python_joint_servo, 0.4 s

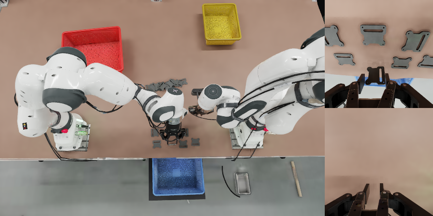R joints 77 -8 2 -175 -2 167 81, 48 -244 55, 0 -1 -100, 1 -100 1, 23. L joints -82 33 -11 -111 -40 137 -63, -116 -79 62, -54 1 -84, 5 -100 -4, 45. Camera -249 -21 1128, 30 0 -95, -1 -100 0
right.servo_j([1.347, -0.144, 0.035, -3.055, -0.038, 2.913, 1.416])
right.gripper.move(0.023)
left.servo_j([-1.425, 0.584, -0.197, -1.942, -0.691, 2.394, -1.104])
left.gripper.move(0.045)

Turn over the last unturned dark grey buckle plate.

right.servo_j([1.349, -0.144, 0.035, -3.055, -0.037, 2.913, 1.414])
right.gripper.move(0.022)
left.servo_j([-1.190, 0.729, -0.329, -1.873, -0.888, 2.201, -0.803])
left.gripper.move(0.026)
